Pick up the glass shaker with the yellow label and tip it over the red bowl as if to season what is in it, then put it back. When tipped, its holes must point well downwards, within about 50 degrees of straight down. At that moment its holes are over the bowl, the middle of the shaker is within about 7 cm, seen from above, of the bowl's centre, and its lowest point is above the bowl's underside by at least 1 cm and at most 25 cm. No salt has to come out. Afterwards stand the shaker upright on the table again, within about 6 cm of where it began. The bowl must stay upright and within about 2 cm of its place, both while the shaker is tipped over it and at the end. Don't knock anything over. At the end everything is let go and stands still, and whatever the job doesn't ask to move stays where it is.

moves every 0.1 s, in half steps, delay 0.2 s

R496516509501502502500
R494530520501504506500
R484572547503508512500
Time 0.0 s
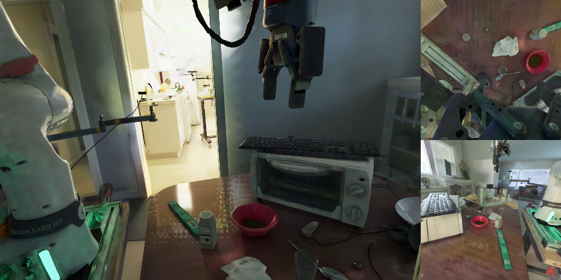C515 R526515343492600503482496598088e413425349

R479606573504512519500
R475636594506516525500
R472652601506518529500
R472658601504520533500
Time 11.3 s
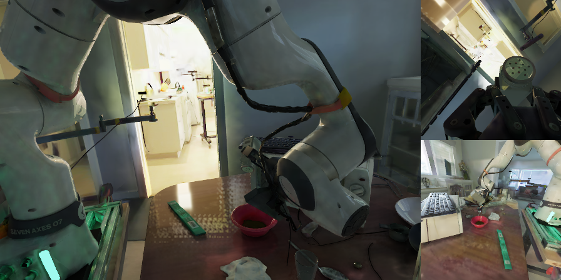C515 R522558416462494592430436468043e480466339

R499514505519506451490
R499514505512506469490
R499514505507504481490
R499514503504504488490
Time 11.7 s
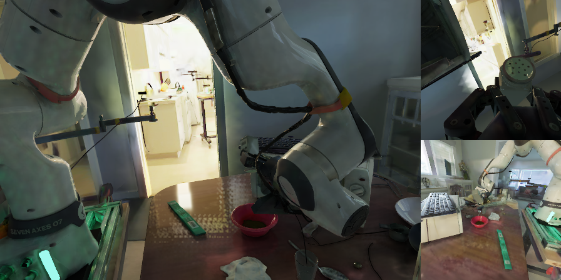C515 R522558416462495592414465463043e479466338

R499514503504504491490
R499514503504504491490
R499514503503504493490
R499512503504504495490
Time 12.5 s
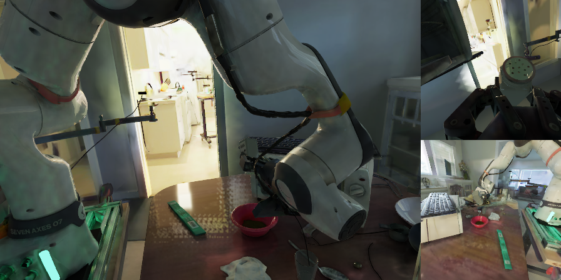C515 R522560416463494593411472463043e480467336

R501496502
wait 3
R503498501494500513490
R503498501488500526490
R503498501475496559490
R502496499463494590490
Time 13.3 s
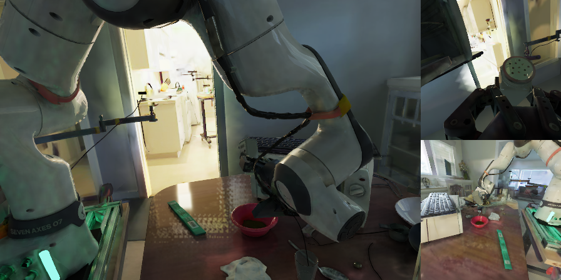C515 R522561416463494593411472463043e480467336

R500498500453494612490
R500496500450492626490
R498494501447490633490
R497490499446490635490
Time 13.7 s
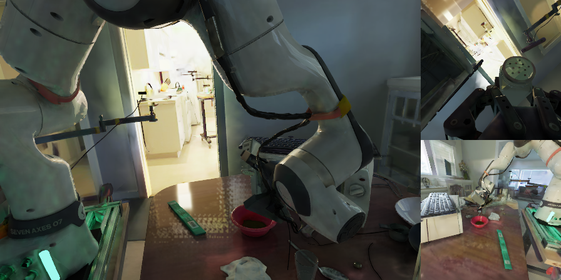C515 R522561416464494593434431470043e480467337

R497488499447490637490
R499486498447490637490
R488488491443486637490
R476490484440484637490
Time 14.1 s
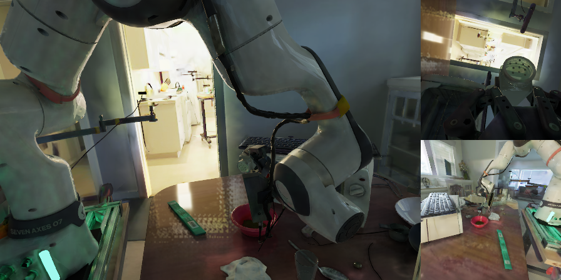C515 R522562416465495593494400492043e481467340

R448496468428476632490
R424502455418468627490
R396516439404460612490
R380528430396454598490
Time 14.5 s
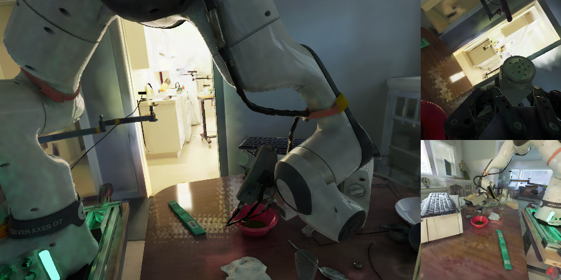C515 R519563414460498592557421523043e480465343

R378544429396452568490
R381558431400452544490
R393582439414450512490
R402600442428446490490
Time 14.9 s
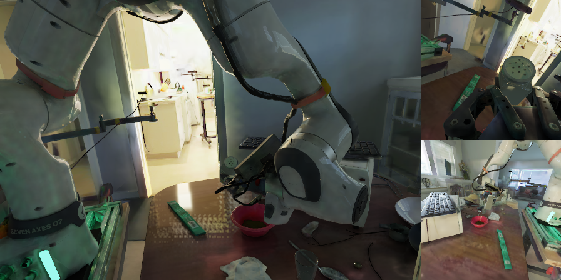C515 R503569404438516576572473564043e478461350

R421618450444444473490
R438628456457444463490
R458618465468452466490
R473604472478460471490
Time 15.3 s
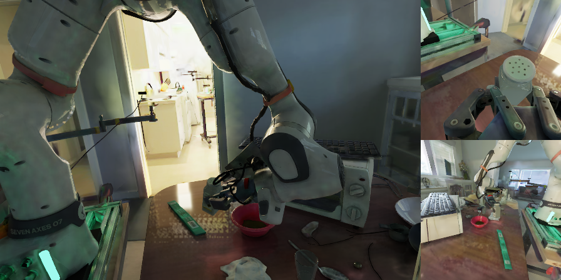C515 R489586397423542547550495586043e475458360

R487582475486472480490
R494570475490480487490
R498556478494488494490
R499546479496494498490
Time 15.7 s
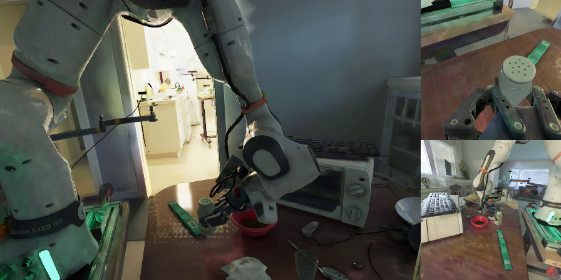C515 R485601396423558527532498595043e475459367

R501536483496496500490
R503528486
R506518487
R510512489
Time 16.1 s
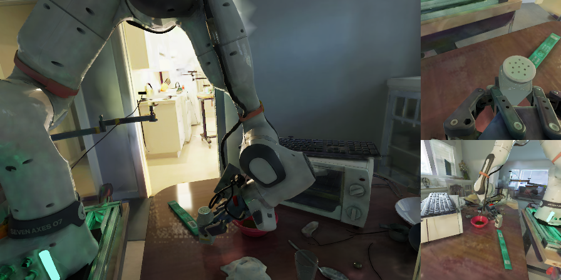C515 R484607394424560525530498595043e477462368

R510510489
R510508489
R508508490
R505508490
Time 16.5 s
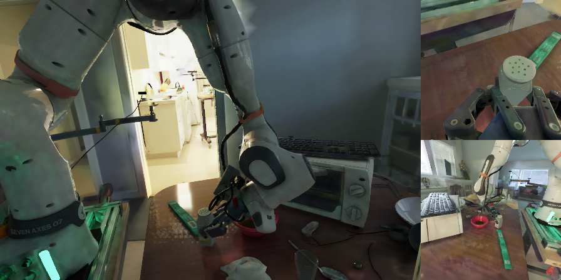C515 R484608394424560525530498595043e477462369

R503506493
hold
hold
R498494501
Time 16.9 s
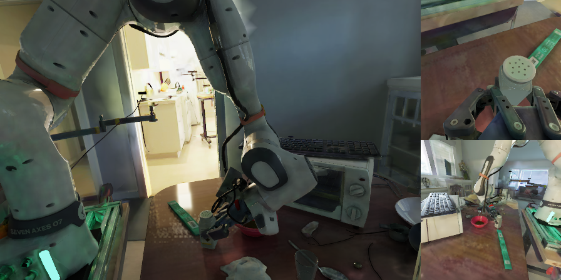C515 R485609393424561523529499596043e478463369

R497494499
R497496499
R499496498
hold
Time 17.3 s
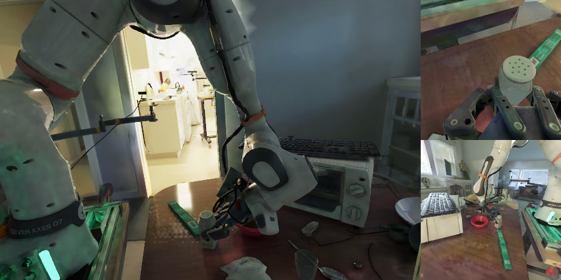C515 R485609393423560523528500596043e478464370

hold
hold
R500498500500500500521
R500498500499500498521
R500498500500500500521
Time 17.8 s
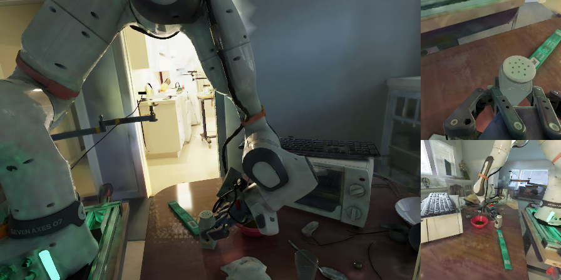C515 R485609393423560523528500596043e478464370

R501498502499500498513
hold
hold
hold
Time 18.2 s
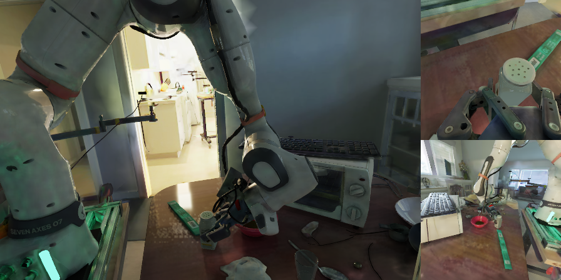C515 R485609393423560523528500596064e478464370

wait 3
R496502500
R496502500
R508494498500500500524
R517484494500500500524
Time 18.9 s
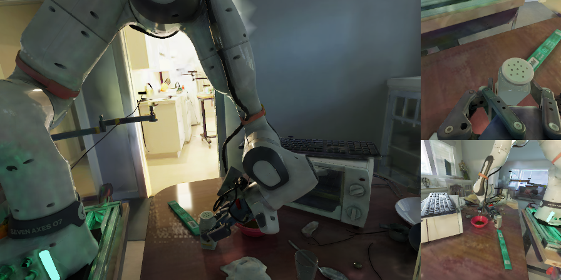C515 R485609393423560522528500596064e478464370

R539464488500500500520
R560446483500502500510
R574422476
R581406472
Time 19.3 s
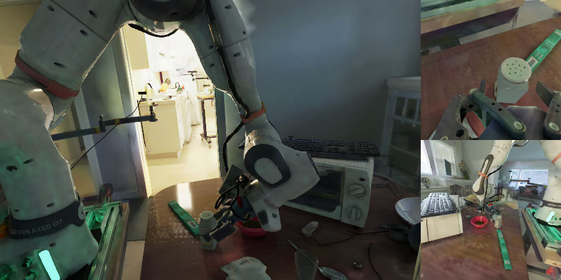C515 R487607393424561521527501596087e477462369

R569406475
R556412480
R534444487
R518470491
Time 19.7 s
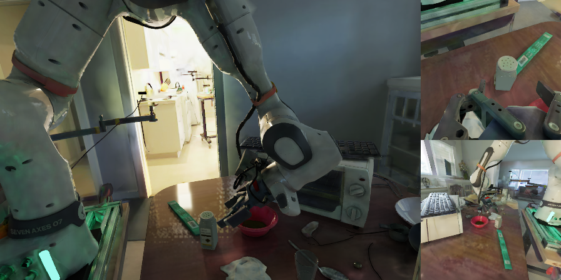C515 R498594390424562522528500596088e475458367

R506490494
R503500493
R503502493
R504502495
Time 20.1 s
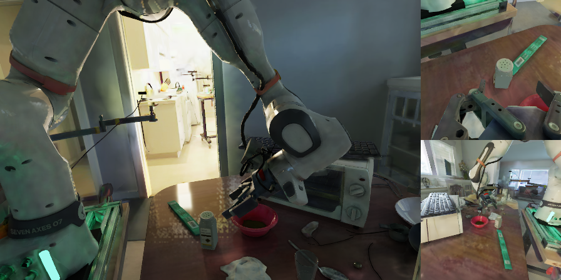C515 R501588389425562522529500596088e473456366

R504502495
R505504497
R506504499
R504504500
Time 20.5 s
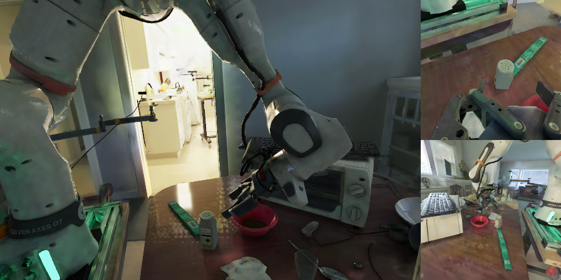C515 R500588388424561522529501596088e473456365

R503504501
hold
hold
hold
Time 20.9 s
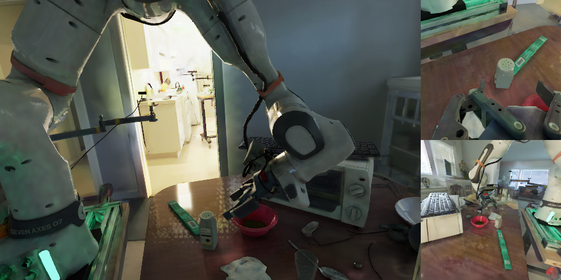C515 R501589388424560522529501596088e474457365

hold
hold
hold
hold
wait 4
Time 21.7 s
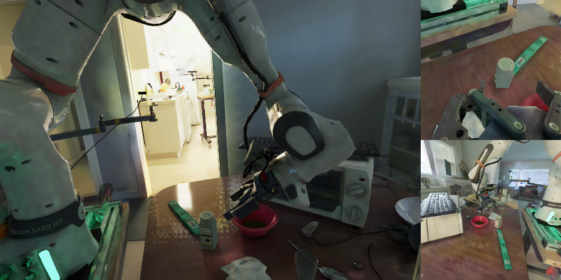C515 R501589388424560522529501596088e474457365

hold
hold
hold
hold
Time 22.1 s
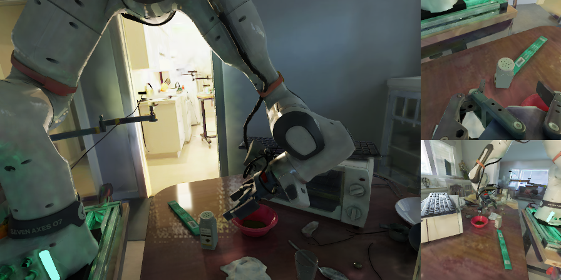C515 R501589388424560522528500596088e474457365

done
